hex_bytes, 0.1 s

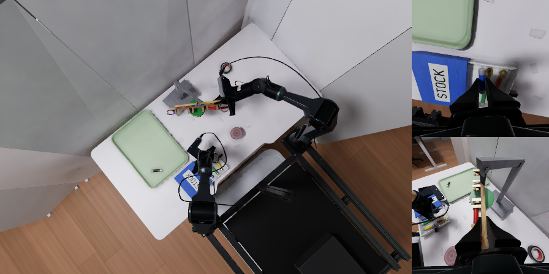R 49 1051 305, -74 66 -11, -15 0 99, 8. L -15 1225 48, -7 100 -3, 62 7 78, 12. Camera 1284, 0 99 14, 100 0 0

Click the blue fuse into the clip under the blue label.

800800800800800800FFF8228957EB7308437AEFFF
